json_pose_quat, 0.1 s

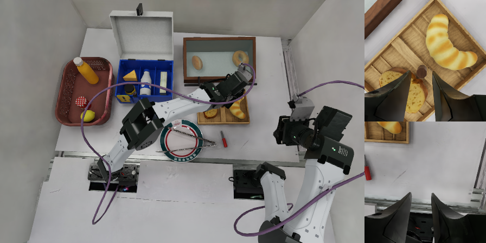R 165 -342 186, 58 5 -81, 10 -99 2, 30. L 339 -171 108, 53 -47 -71, -66 -76 1, 29. Camera -26 25 839, 31 0 -95, 5 -100 2
{"right": {"position": [0.165, -0.342, 0.186], "rotation": [0.009, -0.951, -0.052, -0.305], "gripper": 0.030}, "left": {"position": [0.339, -0.171, 0.108], "rotation": [0.139, 0.866, -0.321, 0.357], "gripper": 0.029}}

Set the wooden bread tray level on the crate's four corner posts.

{"left": {"position": [0.338, -0.171, 0.073], "rotation": [0.134, 0.871, -0.327, 0.342], "gripper": 0.030}}
